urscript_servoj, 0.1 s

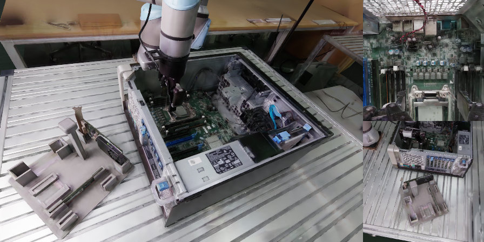R joints 55 -104 140 -127 -90 -125, 337 -74 93, 1 0 -100, -100 0 -1, 68. Camera 721 -273 495, -55 38 -74, 42 90 15
servoj([0.9521, -1.8080, 2.4480, -2.2212, -1.5672, -2.1795])
rq_move(64)

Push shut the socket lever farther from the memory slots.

servoj([1.0055, -1.8094, 2.4667, -2.2351, -1.5684, -2.1264])
rq_move(65)
